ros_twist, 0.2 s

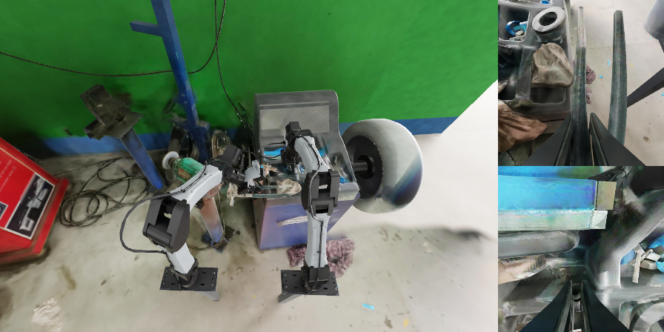R 491 -186 922, 25 -4 -97, 8 -100 6, 10. L 314 -34 979, 2 -79 -62, -100 -4 1, 17. Camera -120 -1 1676, 62 1 -79, 3 -100 0

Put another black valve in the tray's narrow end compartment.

right_twist: {linear: {x: -0.003, y: -0.004, z: 0.001}, angular: {x: 0.00, y: 0.00, z: 0.00}}
right_gripper: {position: 0.003}
left_twist: {linear: {x: 0.000, y: 0.000, z: 0.000}, angular: {x: 0.00, y: 0.00, z: 0.00}}
left_gripper: {position: 0.001}
